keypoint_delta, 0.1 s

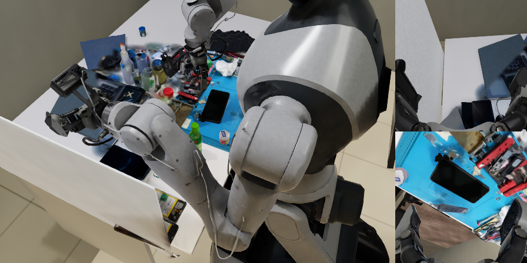R 1 707 793, 0 100 -2, -34 1 94, 111. L -308 529 504, -85 23 47, 48 0 88, 121. Camera 868, 0 78 62, 100 0 0

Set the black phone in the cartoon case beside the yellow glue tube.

R512518502516499511483501486 L500500500500501500500500500
